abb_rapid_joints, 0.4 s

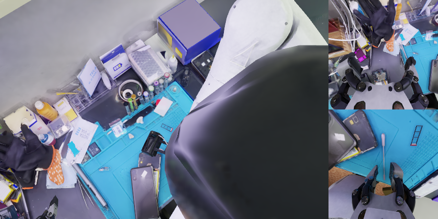R joints -153 87 129 -127 82 41 -16, 225 -47 33, 18 9 -98, 46 -89 0, 33. L joints 110 -79 -123 -133 52 -30 -60, 353 356 157, 78 -19 -59, -26 -97 -3, 120. Camera 159 64 906, 24 -19 -95, -63 -78 0
T_ROB_R: MoveAbsJ [-152.6,86.9,129.0,-127.1,82.4,40.9,-16.4], vmax, fine, tool0;
T_ROB_R: g_MoveTo 32.6;
T_ROB_L: MoveAbsJ [109.9,-79.3,-122.9,-133.1,52.3,-29.8,-60.4], vmax, fine, tool0;
T_ROB_L: g_MoveTo 120.2;

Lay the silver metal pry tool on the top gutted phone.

T_ROB_R: MoveAbsJ [-152.2,89.8,126.7,-126.0,83.5,37.4,-17.4], vmax, fine, tool0;
T_ROB_R: g_MoveTo 8.0;
